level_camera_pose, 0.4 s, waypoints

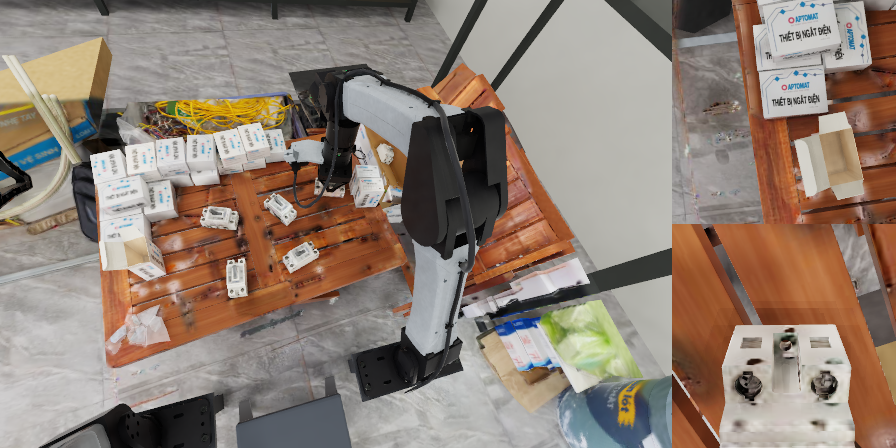R 68 537 379, 0 100 -2, 2 2 100, 30. L -328 278 154, -11 87 47, 97 -1 24, 98. Camera 583, 13 88 45, 99 -15 0
R517634345500600498502502600030 L418569289489587547597499524098

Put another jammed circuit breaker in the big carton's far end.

R519609348482598508539500592000
